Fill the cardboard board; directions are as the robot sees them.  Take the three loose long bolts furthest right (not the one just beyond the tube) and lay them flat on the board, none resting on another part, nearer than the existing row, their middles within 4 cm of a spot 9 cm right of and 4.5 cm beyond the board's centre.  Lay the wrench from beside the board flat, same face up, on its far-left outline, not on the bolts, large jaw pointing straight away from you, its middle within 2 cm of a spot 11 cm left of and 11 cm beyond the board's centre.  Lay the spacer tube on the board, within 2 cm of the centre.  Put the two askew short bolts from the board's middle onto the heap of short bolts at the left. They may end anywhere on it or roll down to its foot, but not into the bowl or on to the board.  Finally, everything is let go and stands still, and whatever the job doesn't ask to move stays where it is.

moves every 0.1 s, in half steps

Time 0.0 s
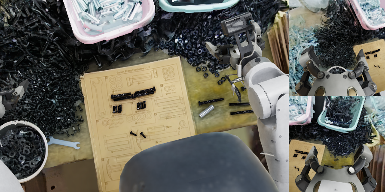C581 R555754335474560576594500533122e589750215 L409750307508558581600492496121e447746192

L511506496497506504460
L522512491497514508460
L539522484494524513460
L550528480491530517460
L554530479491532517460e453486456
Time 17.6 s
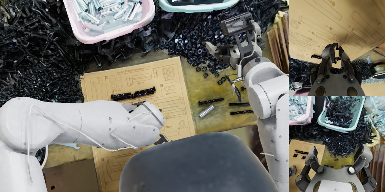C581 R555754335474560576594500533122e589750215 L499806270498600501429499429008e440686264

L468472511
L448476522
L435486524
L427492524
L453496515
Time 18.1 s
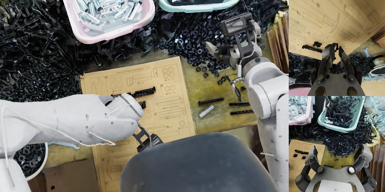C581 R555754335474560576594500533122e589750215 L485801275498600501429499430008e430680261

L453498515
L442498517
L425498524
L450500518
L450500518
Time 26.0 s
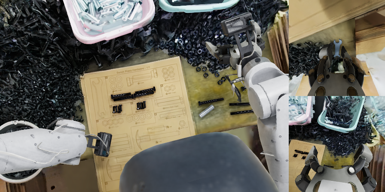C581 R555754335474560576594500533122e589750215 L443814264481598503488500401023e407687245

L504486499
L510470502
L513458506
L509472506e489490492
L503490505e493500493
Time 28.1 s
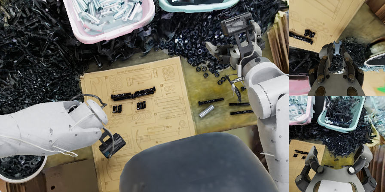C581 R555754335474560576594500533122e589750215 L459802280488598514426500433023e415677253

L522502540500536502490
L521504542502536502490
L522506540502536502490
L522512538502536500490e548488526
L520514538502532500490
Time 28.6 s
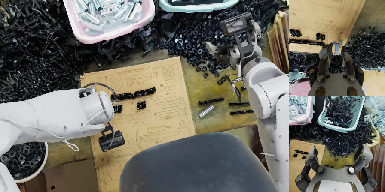C581 R555754335474560576594500533122e589750215 L466804289494598518407501463023e426675259

L506508523502520502490
L504514515502514502490
L504520511500512502490
L505518509500510500490
L501516506
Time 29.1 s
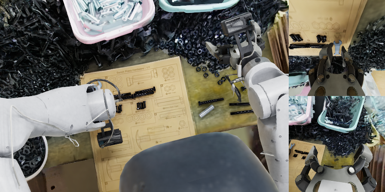C581 R555754335474560576594500533122e589750215 L467807292495598519403500474023e431676262

L498516502
L500516500
L500514502
L500514502
L500514502
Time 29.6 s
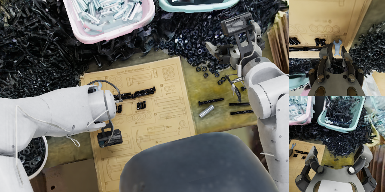C581 R555754335474560576594500533122e589750215 L467811292495598519403500475023e432679262

L498508502500500502514
L498504502500500502509
L498500502500500500507
hold
hold
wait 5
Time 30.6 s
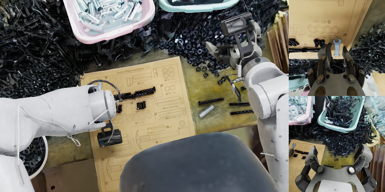C581 R555754335474560576594500533122e590750215 L467812292495598519403500475031e432679262

R505506497499494496460 L500476500
R510514491497488491460 L498452500
R518522489494484489460 L482440501498492500500
R518524489494482487460 L466440498496484497500
R522522489494482485460 L458440499494480497500
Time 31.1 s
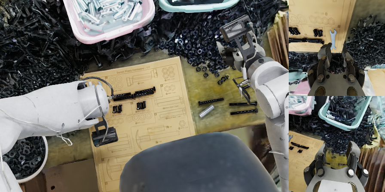C581 R556757333469564570589494545058e595749216 L462800291495599516405500468031e426670259

R515516492495488491462 L472458499496486497500
R515516492495488491478 L467464501498486498540
R514520490496484487491 L452462494494480497540
R520524489494482485500 L440456496492476497536
R515518492495488491500 L458468499496484497517
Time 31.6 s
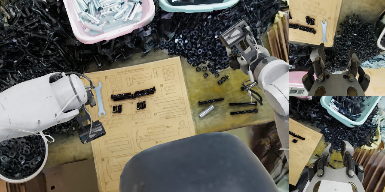C581 R559761331466570563581488557029e602747218 L451790291495599511412501453076e418661253

R517516493495488491500 L460468497496484497507
R516520488496484489500 L451462492492480497500
R520522489494484485500 L439456498494476499500
R513516492495488491500 L458468499496484499500
R513514494497486491500e533484509 L460468497496484497500
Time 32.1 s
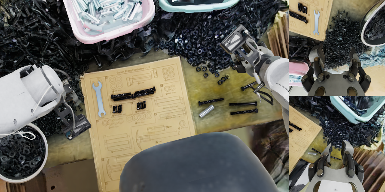C581 R561766329464575556572484568029e607744219 L441781290497600505420500440079e411655246

R516518490496484489500e538480512 L448462495494478497500
R518524487494482485500 L438456498494476497500
R513518492496488489500 L457468501496484499500
R516520488494482487500 L481486503500492500500
R521528483493472483500
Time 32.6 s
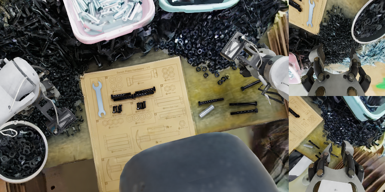C581 R564770326464580548560481578029e614741221 L432774289498600501428499430079e407652241

R529534483491470478500 Le511492506
R527534482491472478500 Le515488509
R527532484491470478500e556452531
R527532482491470480500e559444536
R535532484492470476500
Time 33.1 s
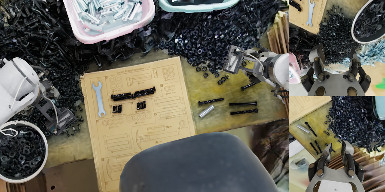C581 R569780321469590530530479593029e626730229 L431774289498600501429499430079e409650242

R531534483491470478500
R527532484491470478500e533454536
R527532484491470478500e532450540
R533532485492468476500 Le511492508
R529534486493470479500 Le511492508
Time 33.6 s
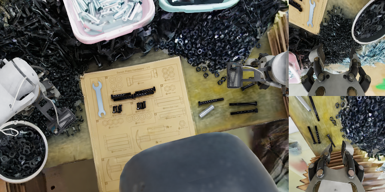C581 R574789315480597515498484599029e631722237 L432774289498600501429500430079e410649242

R523534486493472481500e517456541
R523534486491470480500e523434557
R527518494494482485500
R522514500498486488500
R515520496496482487500
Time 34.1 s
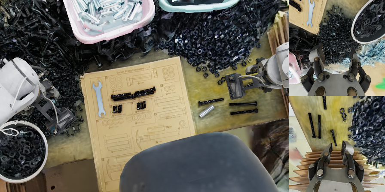C581 R577796311490599507477491597029e634713245 L431774289498600501429499430079e410649242

R515524492494482487500e499464540
R514510502497490491500
R512506504499492492500
R506510501499490492500
R504514499497490493500
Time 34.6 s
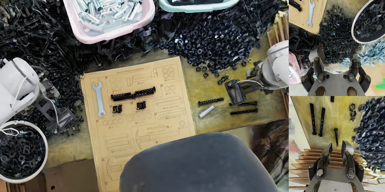C581 R579800310497600504467496594029e633709251 L431774289498600501429499430079e410649242

R504512501497490493500
R504510503499490494500
R502510500499490494500 Le509494506
R500508500499494496500 Le509494506
hold
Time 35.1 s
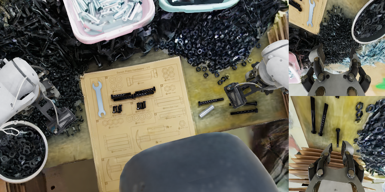C581 R580803310502600502460499592029e632706256 L432774289498600501429499430079e411648243

Re498490510
Re499490508
hold
hold
hold
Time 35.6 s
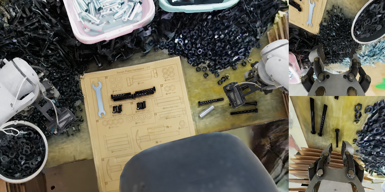C581 R580803310502600502460499591029e631705257 L431774289498600501429499430079e411648243

hold
hold
hold
hold
R500512500
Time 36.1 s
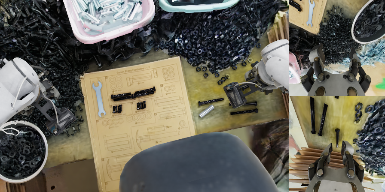C581 R580803310502600502460499592029e631705257 L431774289498600501429499430079e411648243

R500526502
R498532500
R495532495
R497526495e491494517
R497522495e491490519
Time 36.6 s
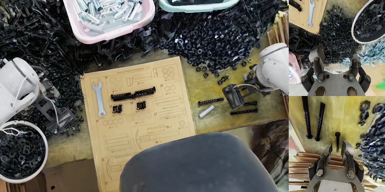C581 R580810310502600502460499592029e630706259 L431774289498600501429499430079e411648243

R500508502500498500472
R495500503500498500472
R496500501500498500484
R496500501500498500493
R496500501500500500493
